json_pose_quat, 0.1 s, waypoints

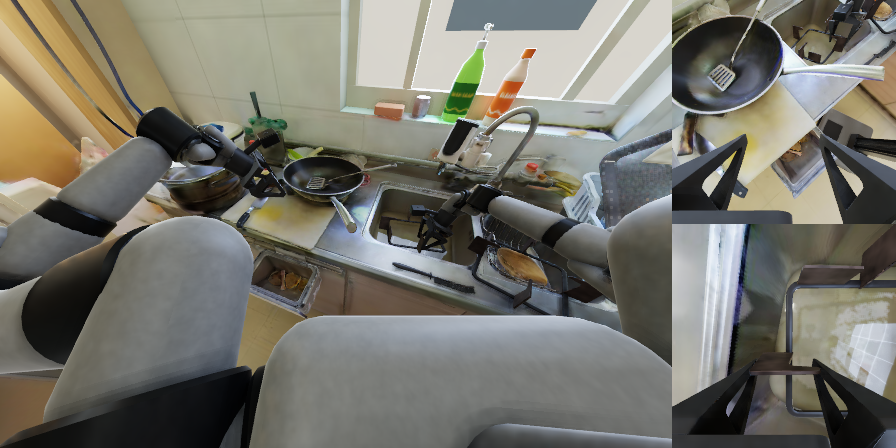R 491 -247 -24, -17 41 -90, 95 -17 -25, 66. L 507 228 204, 31 -56 -77, -88 -48 0, 89. Base. Camera 64 62 501, 70 0 -72, 0 -100 0
{"right": {"position": [0.491, -0.247, -0.024], "rotation": [0.217, -0.763, -0.606, -0.064], "gripper": 0.066}, "left": {"position": [0.507, 0.228, 0.204], "rotation": [0.172, 0.809, -0.481, 0.292], "gripper": 0.089}, "base": [0.000, 0.000, 0.000]}

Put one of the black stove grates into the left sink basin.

{"right": {"position": [0.492, -0.250, -0.045], "rotation": [0.203, -0.741, -0.637, -0.072], "gripper": 0.025}, "left": {"position": [0.507, 0.228, 0.205], "rotation": [0.171, 0.810, -0.480, 0.292]}, "base": [0.000, 0.000, -0.001]}
